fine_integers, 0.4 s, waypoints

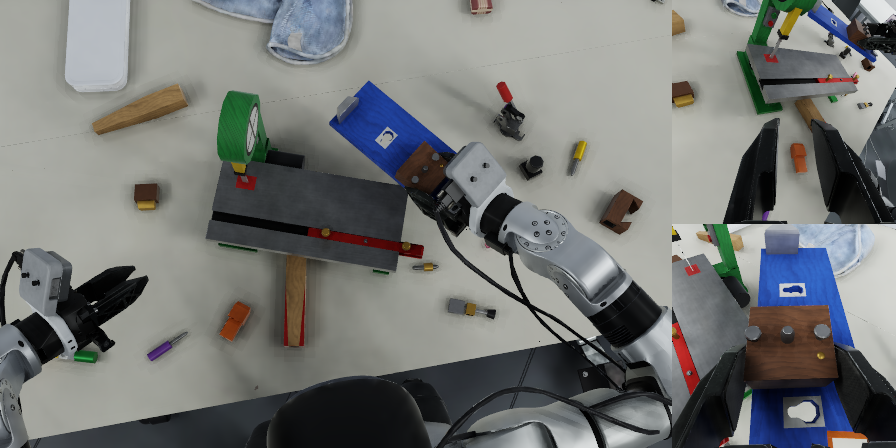R 322 -159 132, 72 50 -48, 57 -82 0, 51. L 266 202 160, 46 -78 -41, -66 -62 43, 21. Camera 81 8 926, 25 -5 -97, -21 -98 0
32236,-15916,13159,-23485,-7357,-13995,5054,26624,20159,16036,20718,-5833,10001,2063

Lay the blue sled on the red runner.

26679,-10027,13594,-20068,-12084,-11394,1005,26631,20155,16058,20695,-5824,10014,2089
